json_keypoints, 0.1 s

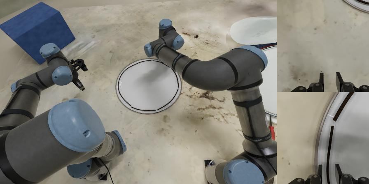R 746 -48 41, 0 0 -100, -86 51 0, 25. L 415 463 171, 0 0 -100, -67 -74 0, 24. Camera -7 3 873, 49 12 -86, 7 -99 -10
{"right": {"points": [746.8, -47.1, 160.5, 765.5, -59.1, 40.5, 727.2, -36.1, 40.6]}, "left": {"points": [415.1, 463.3, 291.2, 400.1, 447.1, 171.2, 429.6, 479.7, 171.2]}}

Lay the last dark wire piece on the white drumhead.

{"right": {"points": [726.0, -106.6, 228.5, 744.5, -118.4, 108.5, 706.7, -95.7, 108.5]}, "left": {"points": [415.1, 463.2, 291.1, 400.1, 447.0, 171.1, 429.5, 479.5, 171.1]}}
